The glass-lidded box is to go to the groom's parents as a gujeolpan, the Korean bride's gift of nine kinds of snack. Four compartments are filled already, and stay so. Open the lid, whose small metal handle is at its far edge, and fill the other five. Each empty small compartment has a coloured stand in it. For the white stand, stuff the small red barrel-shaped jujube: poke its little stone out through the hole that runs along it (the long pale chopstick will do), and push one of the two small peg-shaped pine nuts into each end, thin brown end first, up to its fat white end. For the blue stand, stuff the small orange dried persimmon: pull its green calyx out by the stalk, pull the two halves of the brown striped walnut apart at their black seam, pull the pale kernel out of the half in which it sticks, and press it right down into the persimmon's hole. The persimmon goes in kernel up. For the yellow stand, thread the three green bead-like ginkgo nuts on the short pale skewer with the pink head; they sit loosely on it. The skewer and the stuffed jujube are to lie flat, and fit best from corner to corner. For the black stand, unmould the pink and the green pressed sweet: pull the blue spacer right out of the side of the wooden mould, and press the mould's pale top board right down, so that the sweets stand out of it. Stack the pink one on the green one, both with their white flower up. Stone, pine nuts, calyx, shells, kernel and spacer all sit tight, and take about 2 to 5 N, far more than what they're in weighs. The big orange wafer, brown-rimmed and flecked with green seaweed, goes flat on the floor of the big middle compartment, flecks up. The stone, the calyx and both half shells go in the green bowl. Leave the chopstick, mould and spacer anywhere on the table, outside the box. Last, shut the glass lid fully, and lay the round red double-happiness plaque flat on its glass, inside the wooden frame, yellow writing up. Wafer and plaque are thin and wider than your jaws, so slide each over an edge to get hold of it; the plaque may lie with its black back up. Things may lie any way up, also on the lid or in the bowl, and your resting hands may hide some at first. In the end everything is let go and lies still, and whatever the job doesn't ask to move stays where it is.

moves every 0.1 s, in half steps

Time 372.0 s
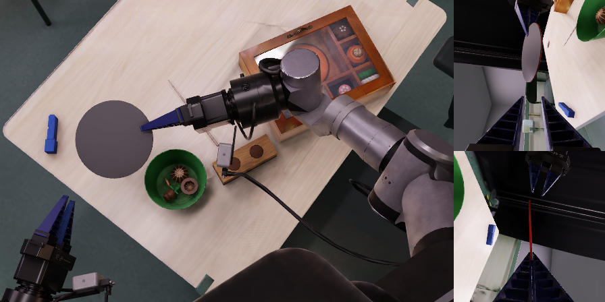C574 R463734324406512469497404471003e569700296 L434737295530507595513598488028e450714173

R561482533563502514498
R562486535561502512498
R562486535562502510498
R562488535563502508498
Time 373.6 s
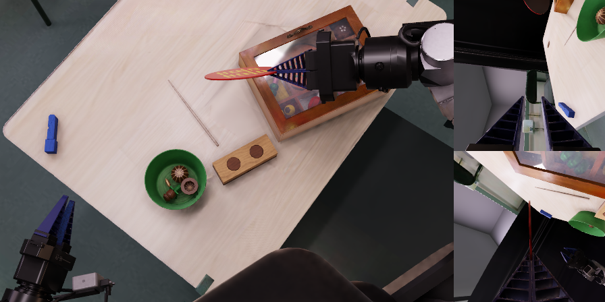C574 R519733353408538512513555417003e602693286 L434737295530507595513598488028e450714173

R582510533559494480498
R584512534559492475498
R586512533557492475498
R589512531556492472498e522494478
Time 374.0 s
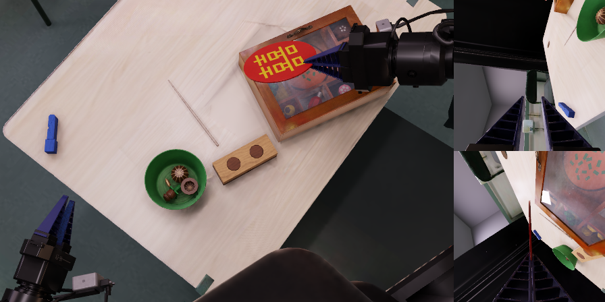C574 R537736359415547524529581449003e607690283 L434737295530507595513598488028e450714173

R591514530554492469498
R578508526547492473498
R566510522540492475498
R536504512521496486498
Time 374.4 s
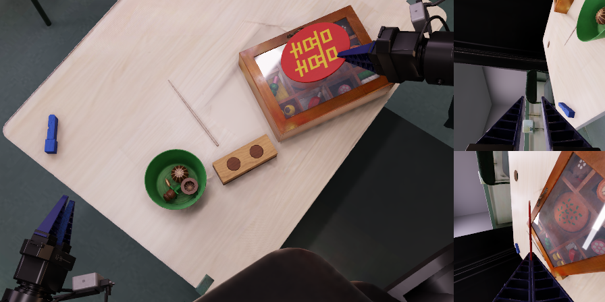C574 R551738364422552535547585477003e611689279 L434737295530507595513598488028e450714173

R513500504506500496498
hold
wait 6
R499516504
R497532508499500497498
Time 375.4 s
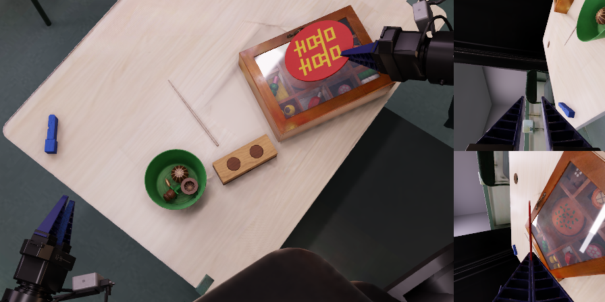C574 R552740365423553536548585479003e611689279 L434737295530507595513598488028e450714173

R497536503
R497528501
R496520501500500500524
R493510502500500500524
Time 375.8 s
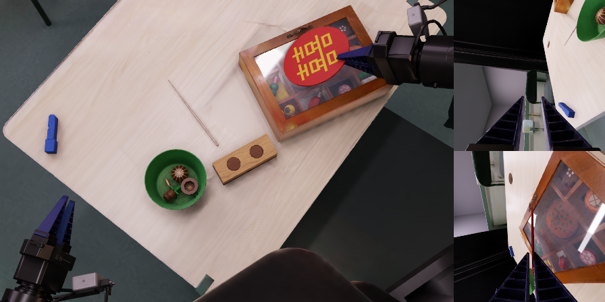C574 R551745365423553536549585479016e609691281 L434737295530507595513598488028e450714173

R496502501499500497518
R498500499496500494500
R506510496495500490500
R513522492492500485500
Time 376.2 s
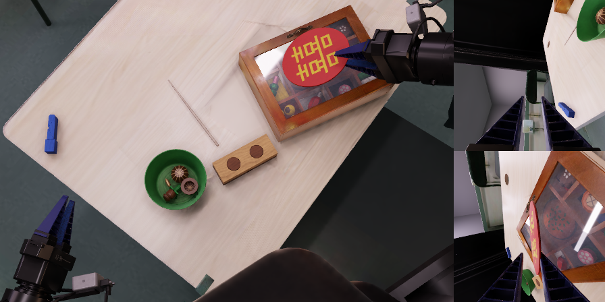C574 R552746365427559534553581476026e609689281 L434737295530507595513598488028e450714173

R516530489492500485500
R514530490494498487500
R514534490493498489500
R513532494493500489500
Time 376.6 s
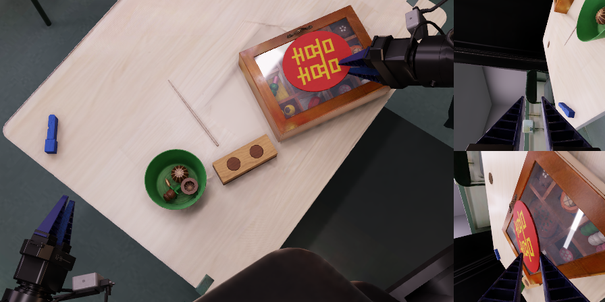C574 R555752364432566531561575473026e610688282 L434737295530507595513598488028e450714173

R510532495495500490500
R508534494495500490500
R515518492496500492500
R520502490497500495500
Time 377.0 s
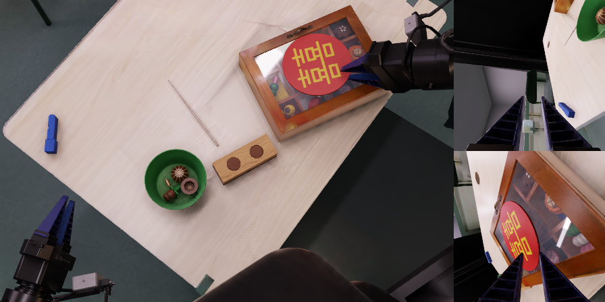C574 R558757362436571529565570471026e610687283 L434737295530507595513598488028e450714173

R525480487
R523462487
R518450491
R513446492
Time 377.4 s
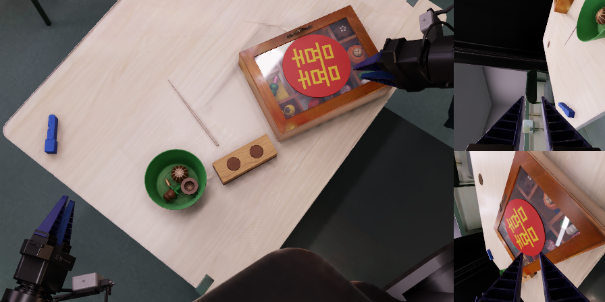C574 R562749360437572529566569471026e614683281 L434737295530507595513598488028e450714173

R506466496
R503490497
hold
hold
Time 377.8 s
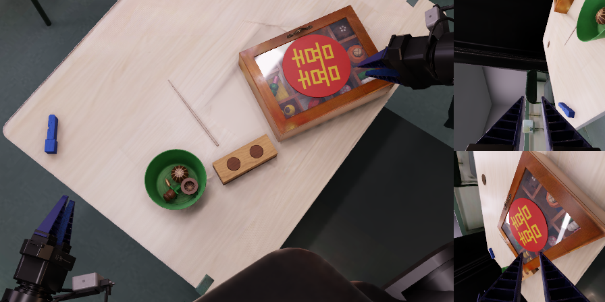C574 R563746360437572529566569471026e616681280 L434737295530507595513598488028e450714173

hold
hold
hold
hold
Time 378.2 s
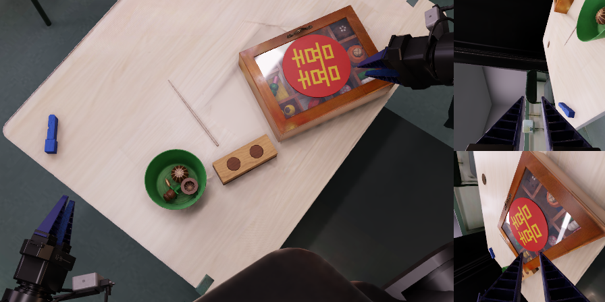C574 R563746360437572529566569471026e616681280 L434737295530507595513598488028e450714173

hold
hold
hold
hold
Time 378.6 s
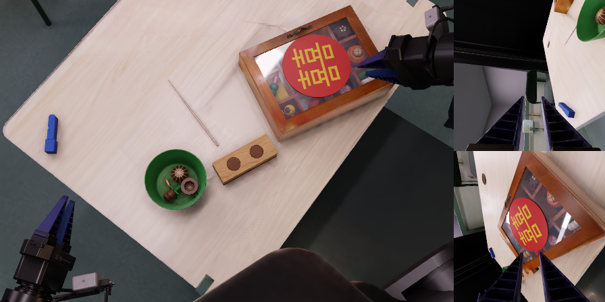C574 R563746360437572529566569471026e616681280 L434737295530507595513598488028e450714173

hold
hold
hold
hold
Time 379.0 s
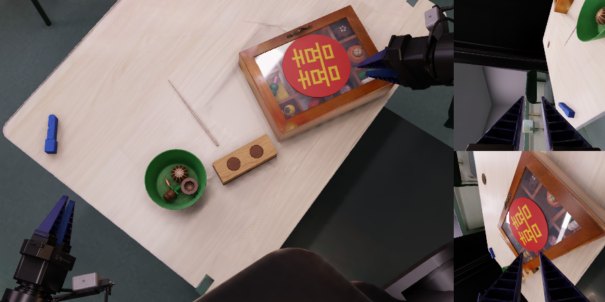C574 R563746360437572529566570471026e616681280 L434737295530507595513598488028e450714173

done
